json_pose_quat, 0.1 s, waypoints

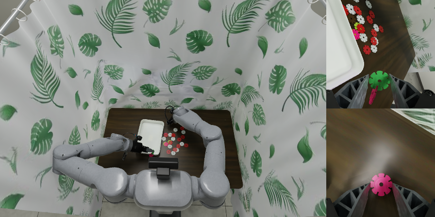R 560 -47 12, 30 19 -94, 56 -83 1, 31. L 275 92 116, 1 -81 -58, -38 -54 75, 31. Camera -122 -12 1320, 52 3 -85, 3 -100 -1
{"right": {"position": [0.560, -0.047, 0.012], "rotation": [0.048, -0.941, -0.287, -0.172], "gripper": 0.031}, "left": {"position": [0.275, 0.092, 0.116], "rotation": [0.449, 0.872, -0.171, 0.093], "gripper": 0.031}}

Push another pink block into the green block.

{"right": {"rotation": [0.048, -0.942, -0.286, -0.168], "gripper": 0.024}, "left": {"position": [0.274, 0.092, 0.116], "rotation": [0.449, 0.872, -0.172, 0.094], "gripper": 0.024}}
